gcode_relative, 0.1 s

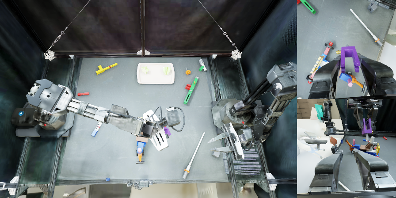R -178 -282 191, -18 98 5, 98 18 0, 20. L -124 -85 210, 15 -49 -86, -93 -36 5, 34. Camera -319 -5 974, 41 -2 -91, -2 -100 2

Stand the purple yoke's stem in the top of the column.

T2 G91 G1 X5.4 Y9.1 Z1.3 A3.5 B1.4 C0.7 S0.0
